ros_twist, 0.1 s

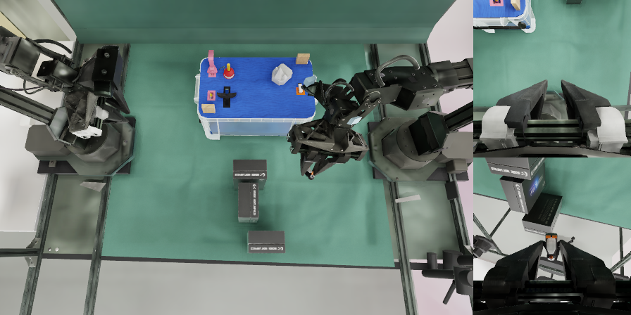R -136 -119 267, -39 26 -88, 1 -96 -29, 23. L -34 275 313, 0 -43 -90, -100 -1 1, 17. Camera -302 24 873, 30 2 -95, 2 -100 -1

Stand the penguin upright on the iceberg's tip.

right_twist: {linear: {x: 0.130, y: 0.056, z: 0.041}, angular: {x: -0.05, y: 0.31, z: -0.37}}
right_gripper: {position: 0.000}
left_twist: {linear: {x: 0.000, y: 0.000, z: 0.000}, angular: {x: 0.00, y: 0.00, z: 0.00}}
left_gripper: {position: 0.017}
